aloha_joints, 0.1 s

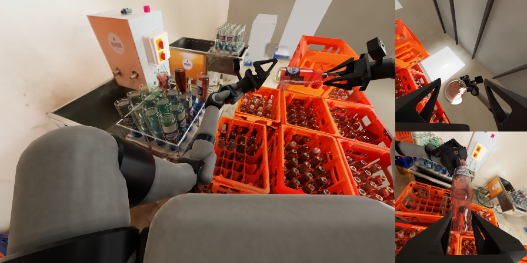R joints -34 80 -22 -76 53 -28 -79, 539 -396 637, 42 79 -45, 89 -25 39, 37. L joints -7 -25 -13 -86 51 42 -35, 599 -210 644, 31 -82 49, -61 22 76, 89. Torso joints 700. Base. Camera 62 63 871, 67 0 -74, 1 -100 1
[-0.130, -0.445, -0.233, -1.496, 0.890, 0.726, -0.605, 0.99, -0.591, 1.395, -0.382, -1.323, 0.921, -0.485, -1.377, 0.42, 0.700, 0.000, 0.000, 0.000]

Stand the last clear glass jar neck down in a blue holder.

[-0.131, -0.443, -0.233, -1.494, 0.894, 0.726, -0.605, 1.00, -0.593, 1.396, -0.379, -1.323, 0.921, -0.485, -1.377, 0.00, 0.700, 0.000, 0.000, 0.001]
